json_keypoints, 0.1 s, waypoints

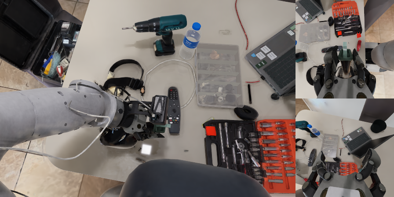R 557 -356 375, 78 19 -59, 24 -97 1, 121. L 310 35 257, 7 -78 -62, -100 -8 -1, 41. Camera 170 44 953, 30 6 -95, 20 -98 0
{"right": {"points": [463.2, -378.8, 446.6, 539.8, -287.9, 374.4, 574.1, -424.3, 376.1]}, "left": {"points": [301.7, 129.3, 331.0, 279.7, 32.6, 256.7, 340.7, 37.8, 257.2]}}

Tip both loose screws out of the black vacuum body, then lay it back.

{"left": {"points": [301.2, 107.7, 316.9, 281.8, 8.7, 246.6, 335.5, 12.8, 246.6]}}
